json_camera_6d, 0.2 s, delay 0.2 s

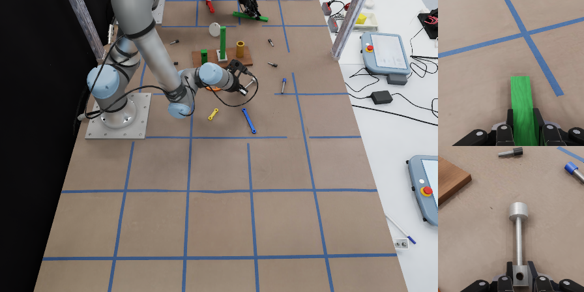R 107 -262 1323, 46 1 89, 70 61 -37, 20. L 217 -718 1597, 64 56 53, -31 82 -49, 24. Camera 1018, 0 -51 -86
{"right": {"position": [0.107, -0.262, 1.323], "rotation": [0.543, -0.795, -0.271, 0.705, 0.607, -0.368], "gripper": 0.020}, "left": {"position": [0.217, -0.718, 1.597], "rotation": [0.703, -0.151, -0.695, -0.309, 0.815, -0.490], "gripper": 0.024}}

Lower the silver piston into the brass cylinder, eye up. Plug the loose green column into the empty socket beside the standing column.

{"right": {"position": [0.107, -0.309, 1.295], "rotation": [0.736, -0.601, -0.311, 0.550, 0.799, -0.244], "gripper": 0.000}, "left": {"position": [0.191, -0.707, 1.545], "rotation": [0.791, -0.325, -0.519, -0.137, 0.732, -0.667], "gripper": 0.000}}
